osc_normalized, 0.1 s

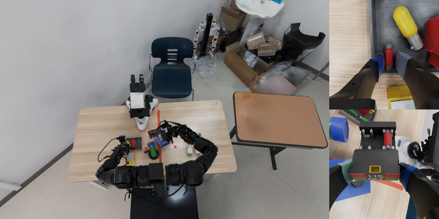R 343 3 174, 25 76 -61, 72 27 64, 54. L 298 260 15, 41 1 -91, 3 -100 1, 16. Camera -182 -38 1380, 51 0 -86, -4 -100 -2

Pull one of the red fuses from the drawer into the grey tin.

[0.000, 0.000, 0.000, 0.000, 0.000, 0.000, 0.75, -0.006, -0.004, 0.077, 0.005, 0.004, -0.001, 0.70]
